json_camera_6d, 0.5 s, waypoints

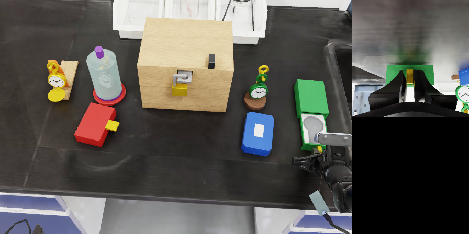R 371 94 891, 9 -30 95, -99 -10 6, 9. L -308 209 641, 8 -67 74, -98 -17 -5, 88. Camera 816, 0 -57 -82
{"right": {"position": [0.371, 0.094, 0.891], "rotation": [-0.072, 0.948, 0.309, -0.993, -0.096, 0.063], "gripper": 0.009}, "left": {"position": [-0.308, 0.209, 0.641], "rotation": [-0.158, 0.720, 0.676, -0.984, -0.170, -0.049], "gripper": 0.088}}

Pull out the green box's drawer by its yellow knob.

{"right": {"position": [0.371, 0.104, 0.886], "rotation": [-0.075, 0.947, 0.312, -0.993, -0.100, 0.065], "gripper": 0.000}, "left": {"position": [-0.308, 0.209, 0.641], "rotation": [-0.157, 0.720, 0.676, -0.984, -0.170, -0.048], "gripper": 0.088}}
